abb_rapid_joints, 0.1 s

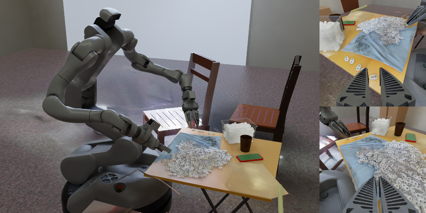R joints -84 -33 6 -126 3 -29 46, 378 -123 42, 46 63 -62, 81 -59 0, 9. L joints 75 52 -8 -101 -17 13 -56, 416 257 32, 38 -64 -67, -86 -51 0, 33. Base. Camera 882 -1600 854, -33 88 -34, 94 35 0
T_ROB_R: MoveAbsJ [-84.2,-32.9,5.7,-126.4,3.4,-28.6,46.0], vmax, fine, tool0;
T_ROB_R: g_MoveTo 8.9;
T_ROB_L: MoveAbsJ [75.0,51.7,-8.4,-101.2,-16.6,12.8,-55.9], vmax, fine, tool0;
T_ROB_L: g_MoveTo 33.0;
Set_base [0.0,0.0,0.0];

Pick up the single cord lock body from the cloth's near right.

T_ROB_R: MoveAbsJ [-84.3,-32.4,5.7,-126.4,4.3,-29.6,46.0], vmax, fine, tool0;
T_ROB_R: g_MoveTo 5.4;
T_ROB_L: g_MoveTo 34.6;
Set_base [-0.1,0.0,0.0];
